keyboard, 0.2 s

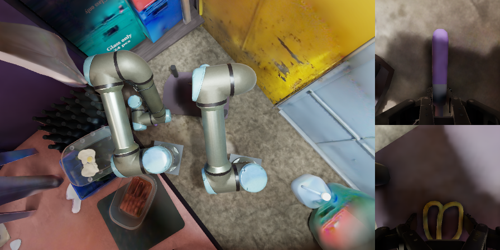R 7 1355 414, 0 100 0, -32 0 -95, 80. L -383 1370 256, 1 100 0, -91 1 -42, 26. Camera 1391, -8 99 11, 100 9 0

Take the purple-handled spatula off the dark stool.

R> x13 L> z15
